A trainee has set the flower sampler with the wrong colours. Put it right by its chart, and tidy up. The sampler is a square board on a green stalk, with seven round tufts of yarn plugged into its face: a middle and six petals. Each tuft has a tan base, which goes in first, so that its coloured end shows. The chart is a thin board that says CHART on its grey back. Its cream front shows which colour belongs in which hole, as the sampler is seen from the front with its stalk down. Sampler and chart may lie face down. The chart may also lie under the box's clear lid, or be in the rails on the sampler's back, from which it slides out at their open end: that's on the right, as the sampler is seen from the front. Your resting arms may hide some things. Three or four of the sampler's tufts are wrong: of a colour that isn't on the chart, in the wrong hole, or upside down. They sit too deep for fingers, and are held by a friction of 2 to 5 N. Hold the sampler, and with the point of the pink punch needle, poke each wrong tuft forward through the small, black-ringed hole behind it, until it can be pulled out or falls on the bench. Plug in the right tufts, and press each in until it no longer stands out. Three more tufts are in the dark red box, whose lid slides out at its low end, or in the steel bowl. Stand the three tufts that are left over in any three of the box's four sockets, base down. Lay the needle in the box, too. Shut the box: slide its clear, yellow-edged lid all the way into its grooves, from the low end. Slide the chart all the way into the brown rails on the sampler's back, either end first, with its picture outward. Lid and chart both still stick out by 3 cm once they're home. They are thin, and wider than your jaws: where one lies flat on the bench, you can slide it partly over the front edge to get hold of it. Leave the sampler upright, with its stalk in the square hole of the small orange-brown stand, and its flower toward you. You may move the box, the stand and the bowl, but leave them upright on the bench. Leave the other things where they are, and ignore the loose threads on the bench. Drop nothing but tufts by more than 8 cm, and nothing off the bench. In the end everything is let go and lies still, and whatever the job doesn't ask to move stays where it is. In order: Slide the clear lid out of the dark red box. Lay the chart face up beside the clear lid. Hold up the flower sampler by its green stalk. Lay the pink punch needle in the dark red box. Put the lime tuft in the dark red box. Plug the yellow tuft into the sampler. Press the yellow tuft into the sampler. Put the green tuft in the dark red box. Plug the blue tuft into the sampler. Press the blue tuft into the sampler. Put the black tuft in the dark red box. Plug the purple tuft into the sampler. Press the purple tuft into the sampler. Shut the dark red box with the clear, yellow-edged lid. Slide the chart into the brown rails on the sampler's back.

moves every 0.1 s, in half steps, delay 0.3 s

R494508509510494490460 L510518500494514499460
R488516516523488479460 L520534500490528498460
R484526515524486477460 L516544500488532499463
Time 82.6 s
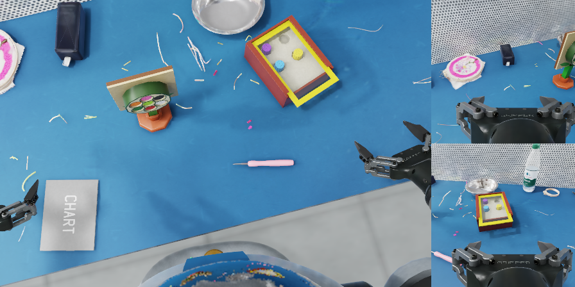C574 R573715319469560574593501538103e585671174 L402712299509558581599501488102e421665152

R483528513521486478460e515482495 L516546500486532499482e392462533
R484524515524486477470e520484500 L516544502486532497493e390458543
R483528513524486477483 L517548496484532497500
R482528515524486477495 L517548496486530499500
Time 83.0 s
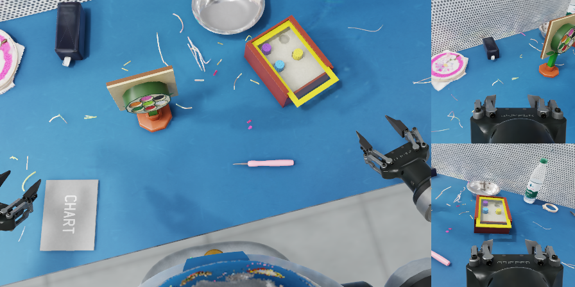C574 R571717322471553580588483543061e585671173 L406717299523562575596499472061e411663155

R484526517524486477500 L516544500488532499500
R486524517524486477500 L516544500486532497500e414470573
R486524517524486477500e517514518 L514544501486530499500e416466582
R485524519524486477500e516516522 L511538498488524499500
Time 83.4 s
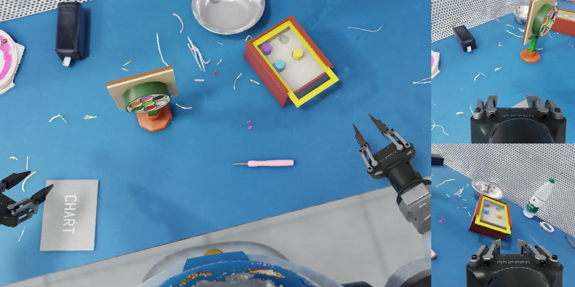C574 R567721326471541586576455547031e587670173 L411727299542569559585493447054e388656167

R484524519524484477500 L508528500492518498500
R485524519526486477500 L506524499494516499500
R487524520526486477500 L508522500494516499500
R487526520523486479500 L506518501494514501500
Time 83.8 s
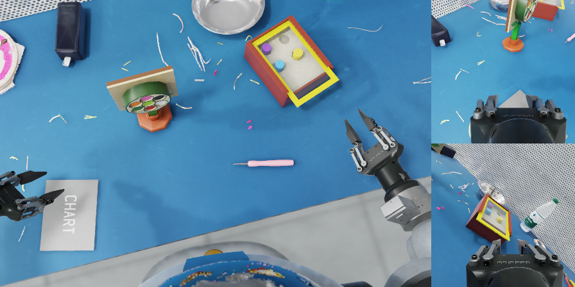C574 R564725330468530590561434544031e589673177 L415735299553573543572487432054e374651181

R487524520524486477500 L504516501494512501500
R487524520526486477500 L506514499496510499500
R487524522526488477500 L504514499496510499500
R489526522524488477500e525522542 L504514499494512499500
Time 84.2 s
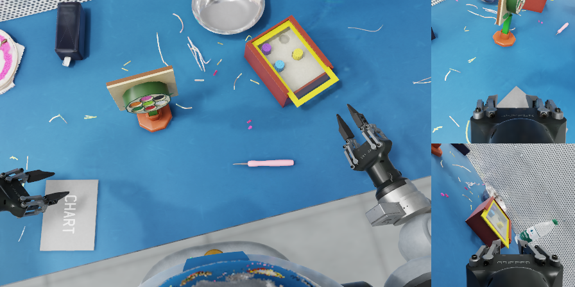C574 R561729334462519591543417535031e589679182 L417739299558574534564484425054e368648190

R487522520524486477500e537516547 L503514503496512499500
R494518511514490485500 L500510500
R494516511511492488500 L502512498496506499500
R489514512516490485500 L506512499494510499500
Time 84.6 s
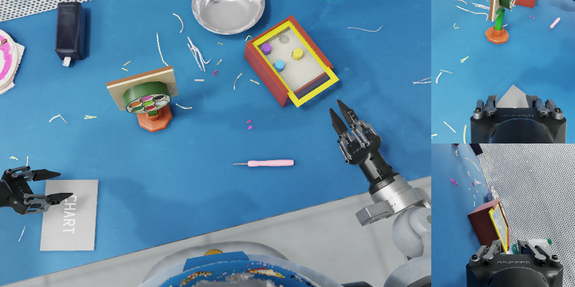C574 R558732338456509589523405521031e591685189 L418741299561575526558481421054e364646198

R493514515516492485500e529506537 L503512503496510501500
R496510507508496492500e531496525 L500508502
R495510505506496493500 L500506500498504500500
R494508507508494492500 L502508498498506500500
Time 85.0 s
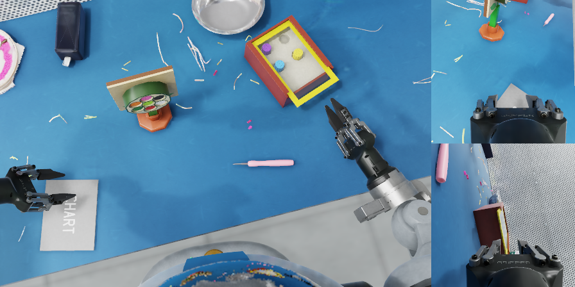C574 R556735340451504587512401511031e594687195 L420744299563575521553478418054e362645204

R496510509510494490500 L502508500498506500500
R498508510510494490500 L502508500498506500500
R496510509510496492500 L502510502498506500500
R498506508508498493500 L502506502
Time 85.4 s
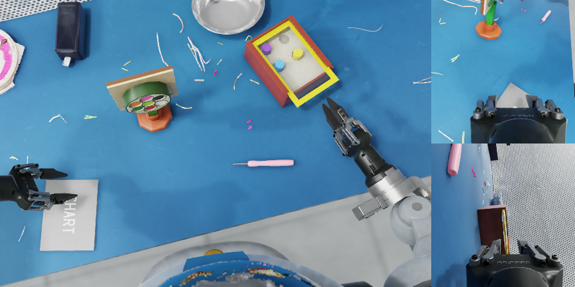C574 R555737341448502585505400505031e598687200 L420745299564575517549477416054e361647207

R500504502e512496511
Re513494505
hold
hold
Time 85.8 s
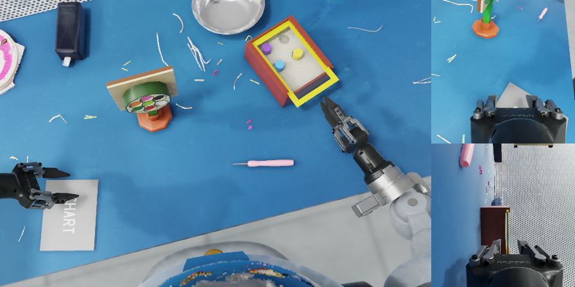C574 R554738342446500584500400499031e599689203 L421746299565575514546476415054e362649209

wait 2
R490502516 L500506500
R481502531 L500510500
R475500540 L500512500
R477502538 L500510502
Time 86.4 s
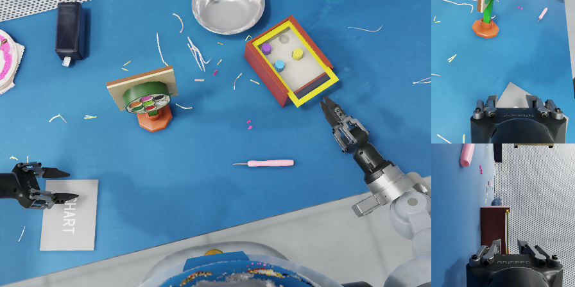C574 R554738343445500584499400499031e600689204 L421746299565575514546476415054e362649209

R487502524 L500506502
R494500509 L500510502
L500516502
R498502500498500500469 L500518500
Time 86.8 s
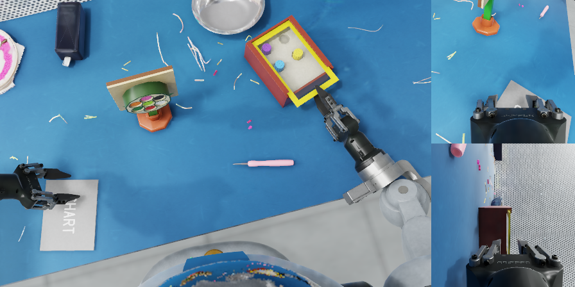C574 R550738349445499584500400499031e598692208 L421749299564575514547476415054e362651209

R500502500498500500469 L500516500
R500498500500500500481 L500508500
hold
hold
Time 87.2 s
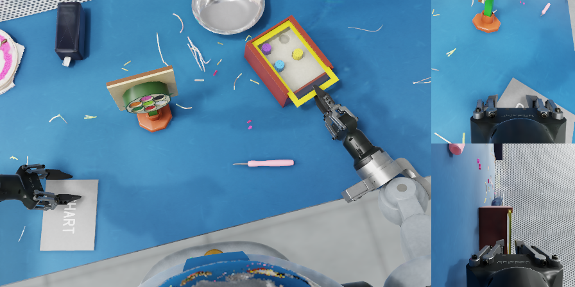C574 R549739350445500584499400500011e598692209 L421752299565575514546476415054e363654209

hold
R506500493
R509500488
R509502488
R504502493
R504500493
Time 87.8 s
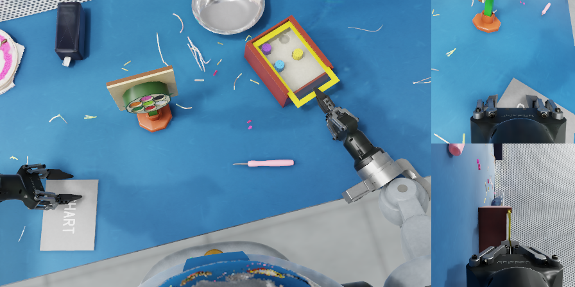C574 R550738349446500584499400500003e598692208 L421752299565575514546476415054e364654209

R506500491
R506500489
R506502489
R504502493
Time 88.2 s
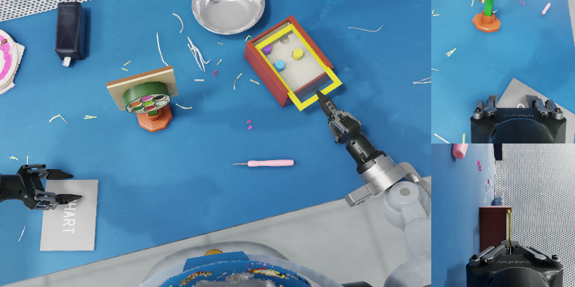C574 R551738348446500584499400500003e598691207 L421752299565575514546476415054e364654209

R503500497
hold
hold
hold
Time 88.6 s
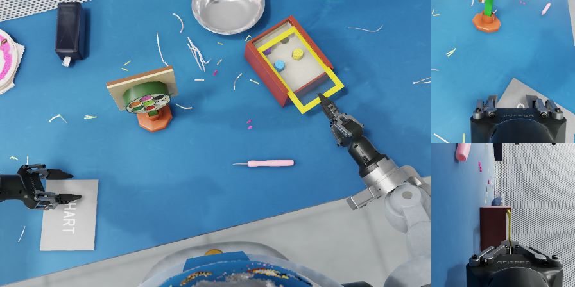C574 R552738346446500584500400500003e599690206 L421752299565575514546476415054e364654209

hold
R516502475 L498504500
R531502452 L498504500
R537502443 L498504500
R537502443 L498504500
R538502441 L498504500
R538502441 L500504500
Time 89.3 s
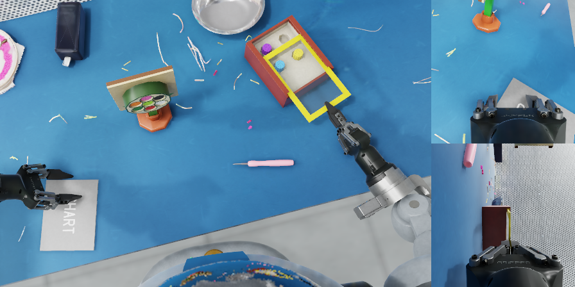C574 R556738340446500584500400499003e601687202 L421752299565575514546476415054e364655209

R534502446 L500504500
R530502456 L498504498
R524500464e519474490 L498504498
R515500481e515482497 L498504498
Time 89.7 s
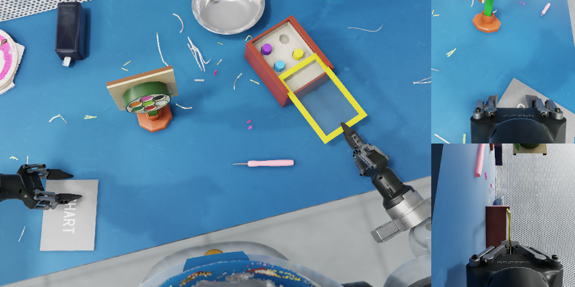C574 R564738328445500584500400499003e604680196 L421752299565575514546476415054e364655209

R510502484 L498504498
R510502482 L498504498
R512502482 L498504498
R511500486 L498504498
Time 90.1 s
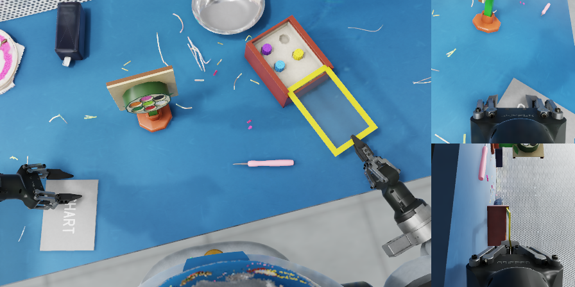C574 R568738322445500584499400500003e607675193 L421752299565575514546476415054e364655209

R509500488 L498504498
R508498490 L498504498
R508498492 L498504498
R508496493 L498504498
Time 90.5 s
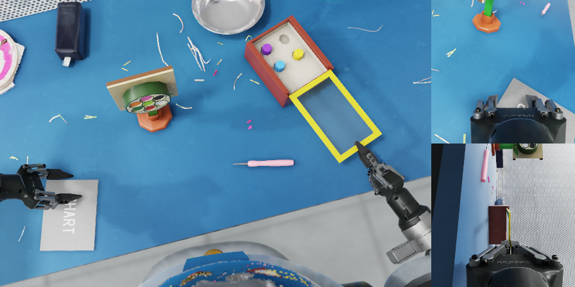C574 R570739319445500584499400500003e607673192 L421752299565575514546476415054e364655209

R506496493 L498504498
R503496497 L498504498
R502496500 L498504498
R502496502 L498504498
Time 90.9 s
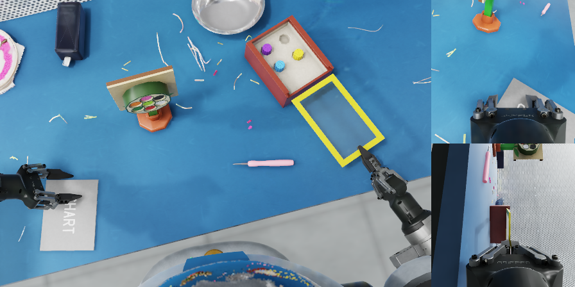C574 R571739316445501584499400500003e608672191 L421752299565575514546476415054e364655209

R500496502 L498504498
L498504498
R500496502 L498504498
L498504498
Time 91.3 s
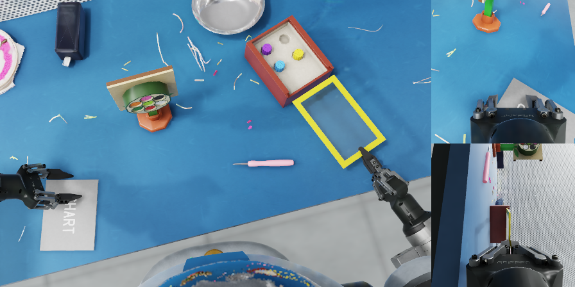C574 R572739316445501584499400500003e607671191 L421752299565575514546476415054e364655209

L498504498
L498504498
L498504498
L498504498
L498504498
L498504498
R523502480500510500498 L499504494
R544506459500520500498 L499504487
R553514444498524502498 L500504484
R533512464498514502498 L501502486
R534510465498514500498 L502502484
R547508455500520498498 L500504480
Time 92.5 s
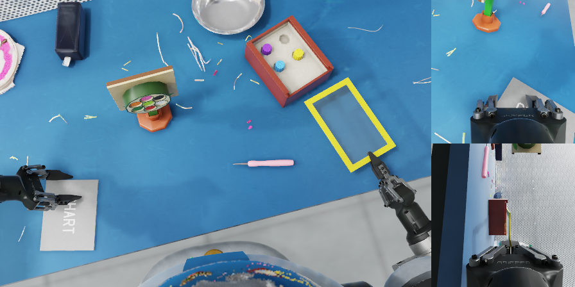C574 R577738312453499588500400499003e605670187 L420752299565575515546477415054e363654209

R554516442498524500498 L503504478
R533514464496514499498 L503502484
R532520466496514499498 L502502480
R544528460498520500498 L502504472
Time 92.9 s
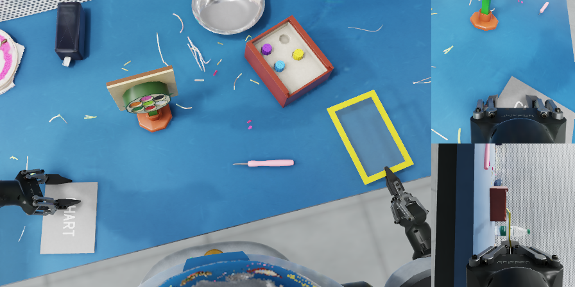C574 R585739304465499594500400498003e600667181 L420752296565575515547477415054e363651207

R551538448498522500498 L503504470
R535550461498514500498 L502504464
R522558476498510500498 L501504457
R508550492 L502504455
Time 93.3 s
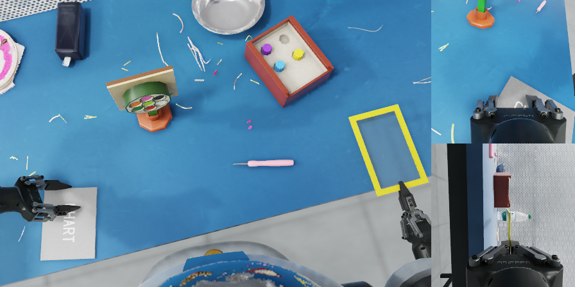C574 R593743297477499597500400499003e596667177 L420752293565575515547477415054e362648205

R501540494e500522516 L502504455
R501522496 L502504455
R500510498 L502504455
R500504498498498500528 L502504472
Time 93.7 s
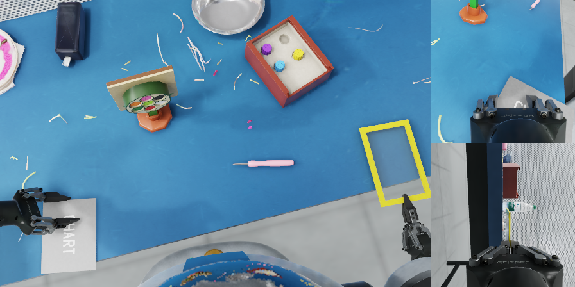C574 R597752293483499599500400499003e592672178 L420752286565575515546477415054e362643202

R500504498498498500528 L503504486
R498504498498500500521 L501482496
R499506496498500500506 L500462498
R499506496 L507464508
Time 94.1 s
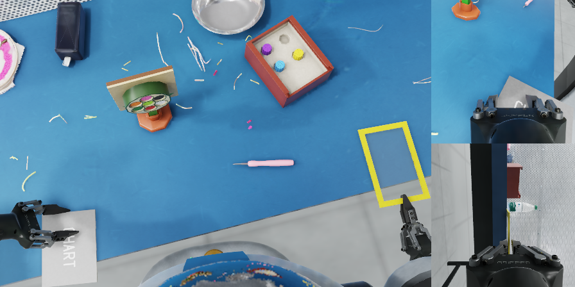C574 R597753293482499598500400499017e593673179 L420752281565575515546477415054e362641198

R502506480 L510472510
R505504468 L509476506
R505506466 L508474508
R502504480 L508482508
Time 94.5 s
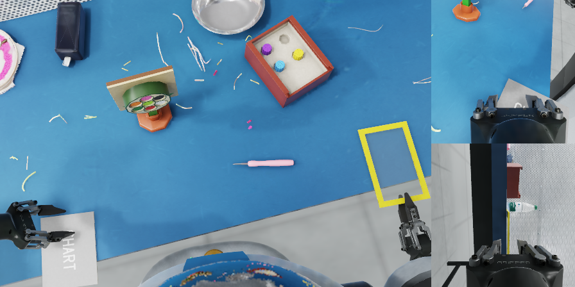C574 R597753292482499598500400499030e593673179 L419748280564576514547476415054e363639196

R502502484 L509484506
R502502482 L507484506
R502504482 L507484506
R502504484 L507484506
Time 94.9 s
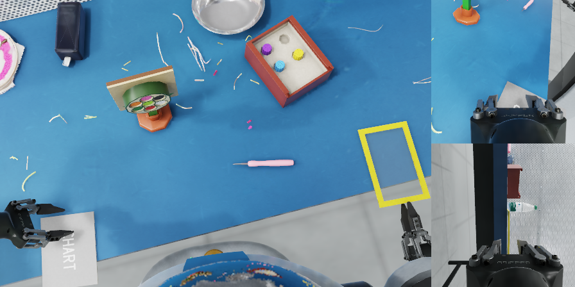C574 R598753288482500598499400500030e593671178 L419746280564576514547476415054e363639195

R500502484e487502493 L507484506
R500502484e487502493 L507484506
R505502485 L507486506
R504502491 L509488506
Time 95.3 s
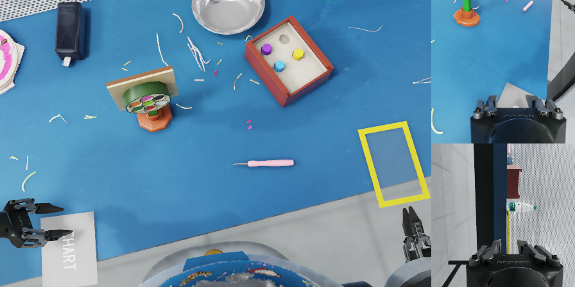C574 R599753285482500598499400500030e593671178 L419744280564576514547476415054e364639194

R501502494 L507490506
L507490506
L507490506
L507490506
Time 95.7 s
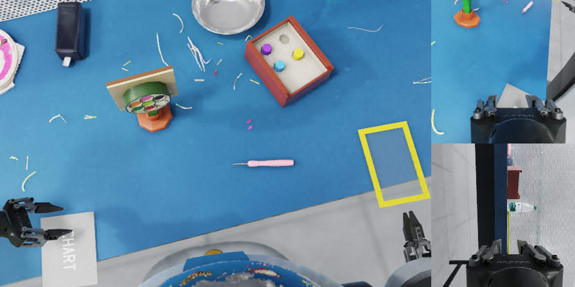C574 R599754283482500598499400500030e592671177 L419743280564576514547476415054e364639194

L505494503
L503496503
hold
hold
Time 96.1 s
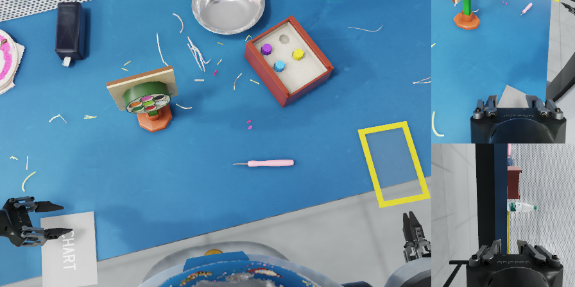C574 R599754283482500598499400500030e592671177 L420742281564575514547476415054e364639194

hold
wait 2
L501502488512498509480
L499502477524496520480
L509500467528496521486
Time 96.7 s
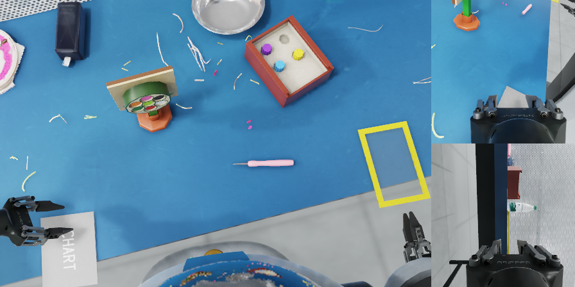C574 R599754283482500598499400500030e591671176 L420742281564575514547476415054e365639192

L511494476530498521500
L510496474531498519500
L508496473531496519500
L506498471528496521500
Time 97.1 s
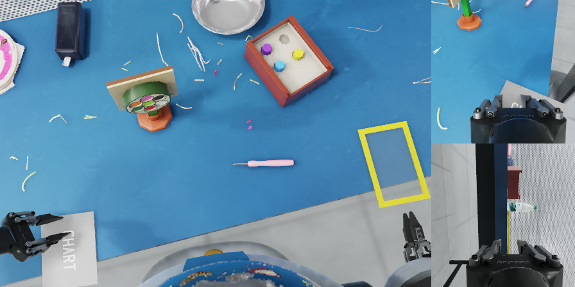C574 R599754283482500598499400500030e591671176 L419743277553580529551497414034e374641176

L510496472528496521500
L511498470528496521500
L509500467529496519500
L509500469529496519500
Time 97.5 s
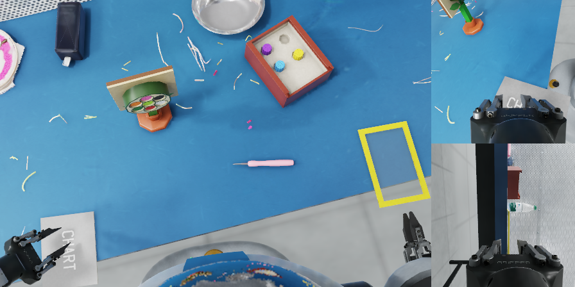C574 R599754283482500598499400500030e591671176 L419743272538579548551525418034e390637158

L507502469526494520500
L507502469527494518500e605494460
L503502468529494519500e601498467
L500506465526494520500
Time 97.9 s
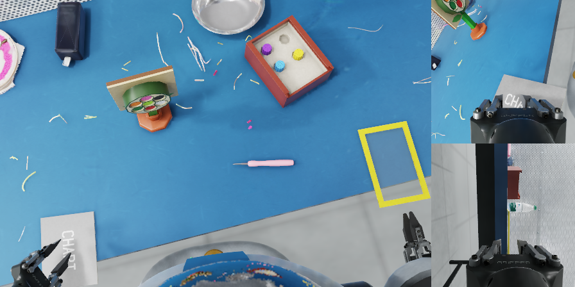C574 R599754283482500598499400500030e591671176 L419743266524571566546551428034e409631146

L502508464526494520500
L500510463526494520500
L500512463527494518500e508504500
L502510464527494518500e481508502
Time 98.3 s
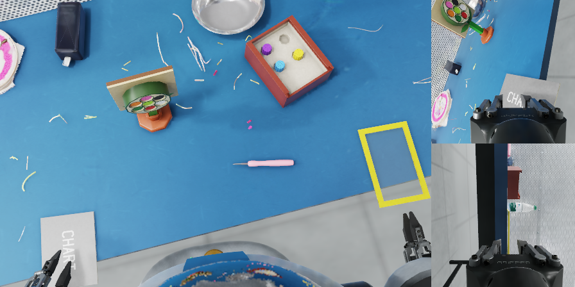C574 R599754283482500598499400500030e591671176 L420741261512558581538573443034e427631140

L505514460524498520500
L504514462526496520500
L500512461526494522500e492542508
L501514459526494520500e473544512
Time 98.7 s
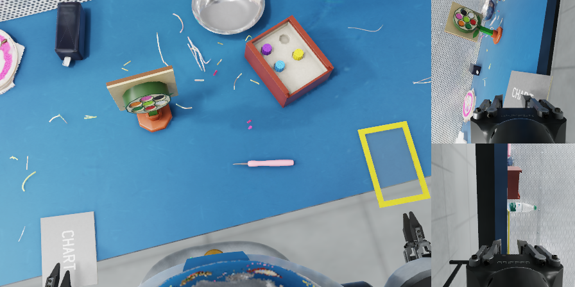C574 R599754283482500598499400500030e591671176 L420741256501539592527588462034e432633139

L506514462526498520500
L504518462524496520500
L502518462526496522500e495568521
L502534474513498513500e474560523
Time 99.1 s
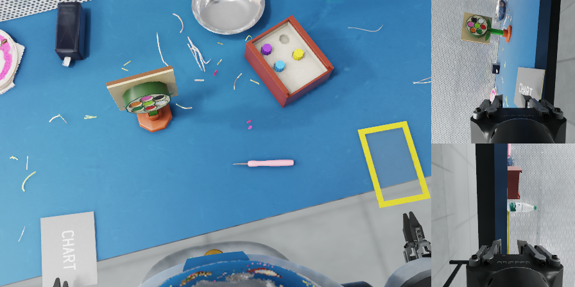C574 R599754283482500598499400500030e591671176 L420740250493517598513598484034e432642141

L503548486502500502500
L502538492
L501532496502500502500e482528515
L503524495e477522513
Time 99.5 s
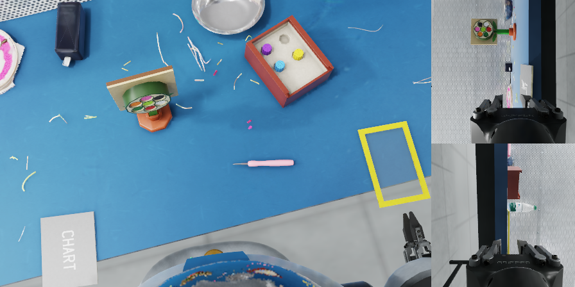C574 R599754283482500598499400500030e591671176 L420744245489502599502600499034e432655145

L505520497
L503518495
L501514496
L501514496
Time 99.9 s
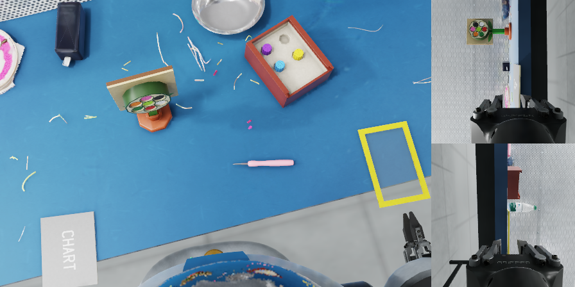C574 R599754283482500598499400500030e591671176 L420750245489500599500600500034e429661148

L503514497e488514510
L503512497e486514509
L503506497
L501502496
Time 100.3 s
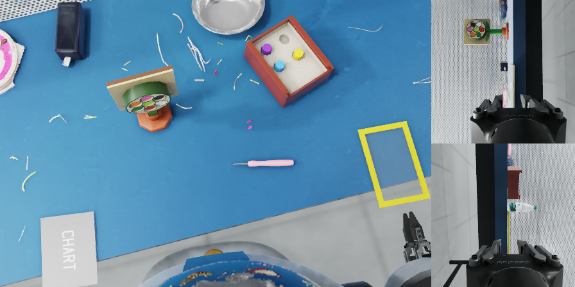C574 R599754283482500598499400500030e591671176 L420753245489500599500600500034e429663149

hold
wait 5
R474494488503490497500 L500500510502500500484
R446486476506478493500 L499500522502500500484
R446488474504478493500 L498500528502500500489
